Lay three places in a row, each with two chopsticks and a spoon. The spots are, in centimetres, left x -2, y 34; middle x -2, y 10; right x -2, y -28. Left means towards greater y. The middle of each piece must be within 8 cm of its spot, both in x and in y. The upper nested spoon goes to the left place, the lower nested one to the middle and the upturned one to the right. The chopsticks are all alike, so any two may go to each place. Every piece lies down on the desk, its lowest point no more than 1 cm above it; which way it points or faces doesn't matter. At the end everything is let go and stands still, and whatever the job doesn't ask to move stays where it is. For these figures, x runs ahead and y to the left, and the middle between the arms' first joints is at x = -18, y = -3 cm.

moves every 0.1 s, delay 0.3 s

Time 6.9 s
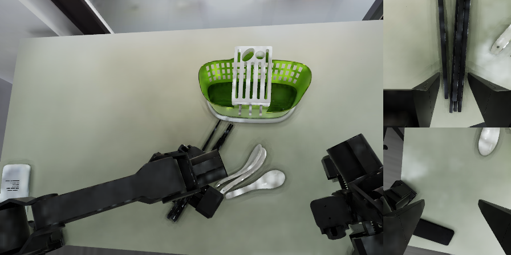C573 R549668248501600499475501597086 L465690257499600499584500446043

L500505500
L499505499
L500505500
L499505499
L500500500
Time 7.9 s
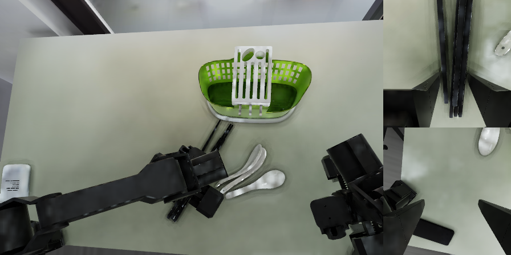C573 R549668248501600499475501597086 L465692257499600499584500446043

L500494500
L501497500
hold
hold
hold
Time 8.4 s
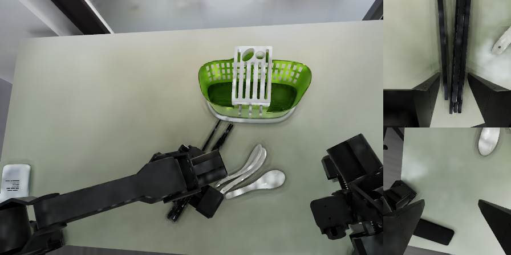C573 R549668248501600499475501597086 L465691257499600498584500446043

hold
L502501499500500500482
L505500497500500499482
L504499497500500499474
L502500498500500500490
L500500500500500500492
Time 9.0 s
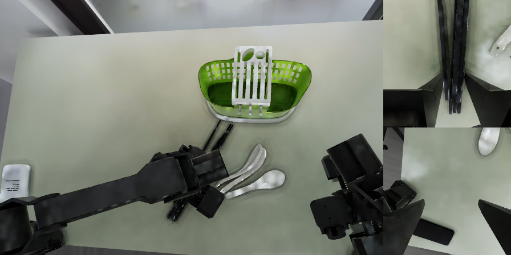C573 R549668248501600499475501597086 L466690257499600499584500445017

hold
hold
hold
L498496497500500500504
L496493494
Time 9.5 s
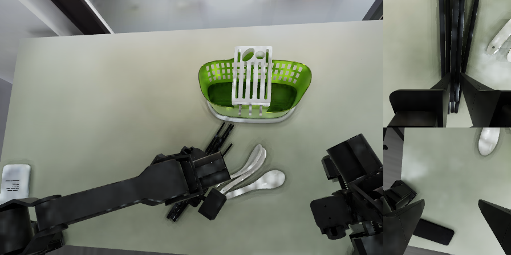C573 R549668248501600499475501597086 L467690256499600499584500445012

L494482490
L492474487
L491470486
L491470485
L495482491
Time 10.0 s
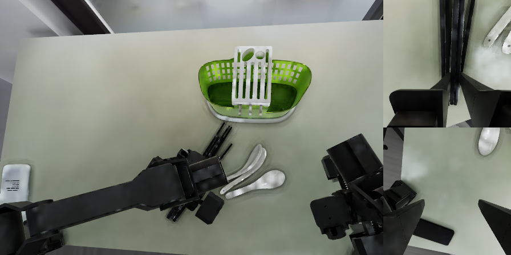C573 R549668248501600499475501597086 L465684253499600499584500445012

L499493497
hold
hold
hold
L497500500500498500500
